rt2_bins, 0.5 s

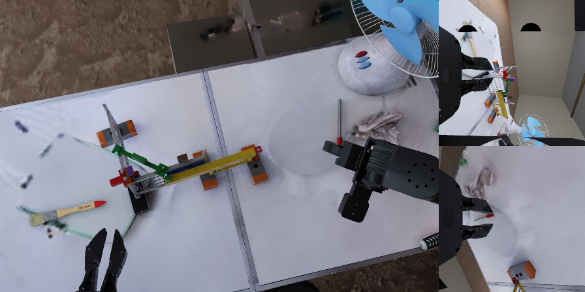R 401 -377 49, 43 -13 -89, 57 80 16, 34. L 358 189 152, 89 -39 -24, -40 -91 -2, 21. Camera 150 21 1112, 32 -11 -94, -33 -94 0

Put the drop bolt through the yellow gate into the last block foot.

0 129 120 128 109 133 149 177 128 128 128 128 128 128 205
